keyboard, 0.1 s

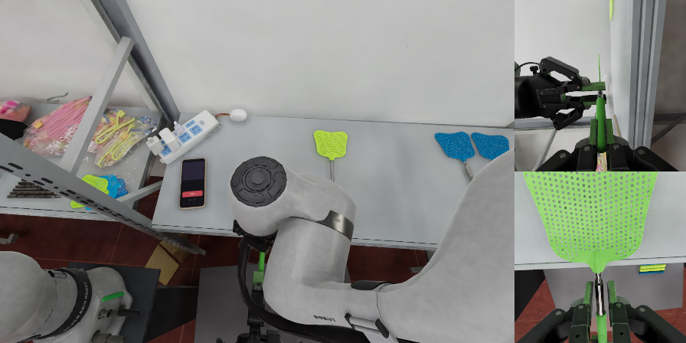R -2 603 113, 1 100 0, 100 -1 -7, 21. L -15 607 15, 7 -1 100, -1 100 1, 12. Camera 659, -3 90 43, 100 3 0

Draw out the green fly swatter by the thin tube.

R> d1 f2 w10 x1 L> x12
